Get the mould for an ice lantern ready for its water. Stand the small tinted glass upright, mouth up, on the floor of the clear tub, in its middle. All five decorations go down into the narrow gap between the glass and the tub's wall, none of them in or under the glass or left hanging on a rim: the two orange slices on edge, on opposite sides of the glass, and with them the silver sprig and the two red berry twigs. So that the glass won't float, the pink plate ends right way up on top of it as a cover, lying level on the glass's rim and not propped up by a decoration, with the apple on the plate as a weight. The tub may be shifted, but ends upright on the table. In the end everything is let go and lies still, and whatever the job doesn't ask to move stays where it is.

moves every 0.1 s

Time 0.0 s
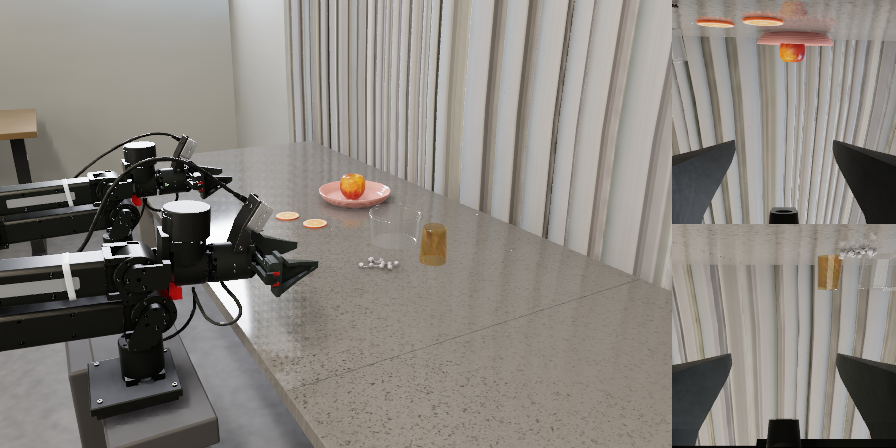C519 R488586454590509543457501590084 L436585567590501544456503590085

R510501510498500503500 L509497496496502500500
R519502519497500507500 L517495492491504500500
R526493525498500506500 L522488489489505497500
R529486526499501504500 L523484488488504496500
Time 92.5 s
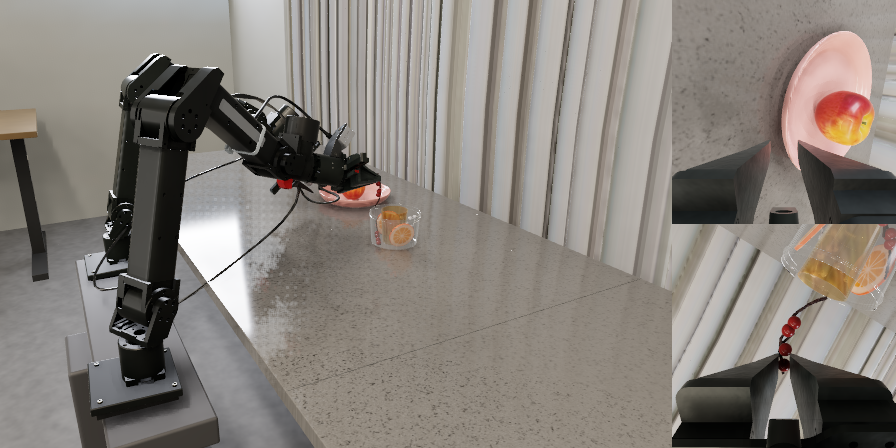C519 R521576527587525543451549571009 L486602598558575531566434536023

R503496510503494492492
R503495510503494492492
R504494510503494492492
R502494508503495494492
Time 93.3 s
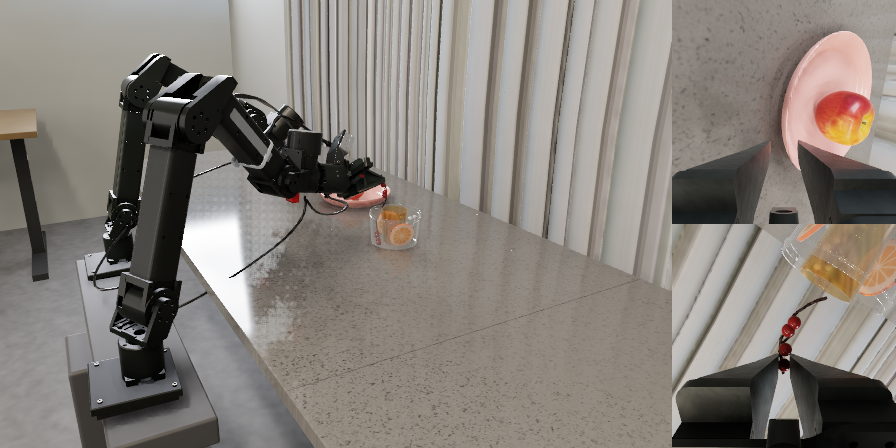C519 R523577529586516548452554569009 L486602598558575531566434536023

R498494504502498499492
R499495503
R499496502
R499497502
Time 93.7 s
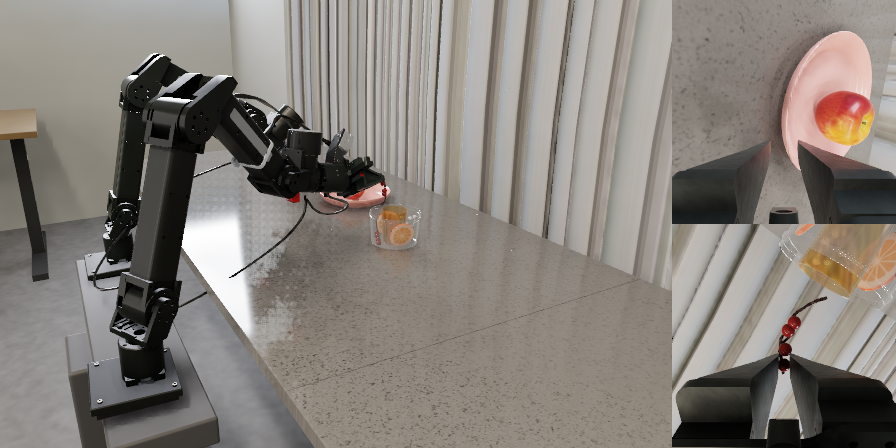C519 R523576530586515549451553569009 L486602598558575531566434536023

R500497501
R500498500
hold
hold
R500511500 L505507503
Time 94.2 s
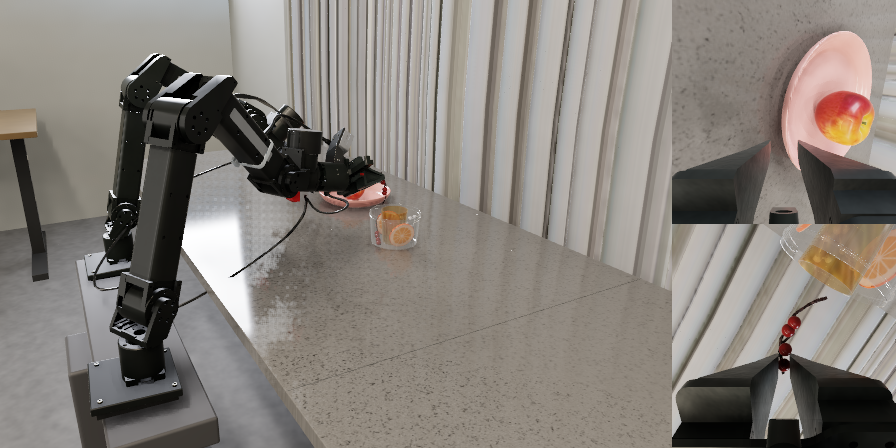C519 R523576530586514549452553570009 L486603598558575531566434536023

R500521500 L510512505
R500524500 L510512505
R500521500 L509507504
R500516500 L508505504
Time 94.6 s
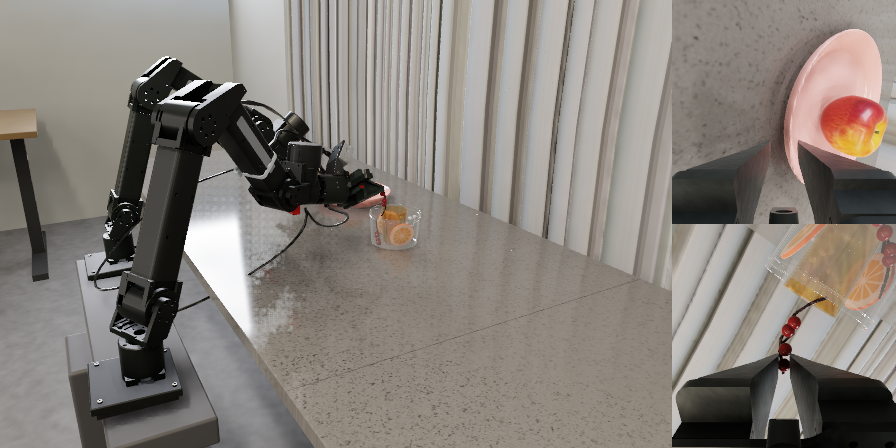C519 R523583530586514549452553570009 L489607600557576531567435536023

R500516500 L508506504
R500515500 L506506503
R500513500 L505504502
R499512500 L505503502
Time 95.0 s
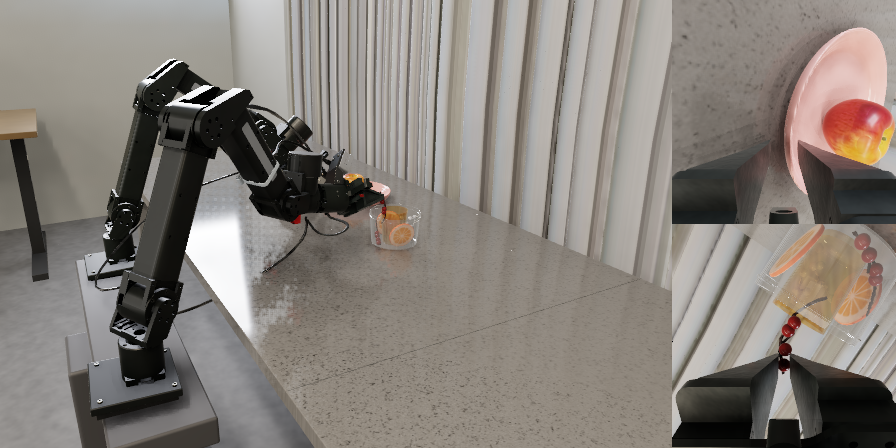C519 R523587530586514549452553570009 L491610601557576531567435536023

R499511500 L506503503
R500512499 L506504503
R500511499 L505504502
R500509499 L503502501
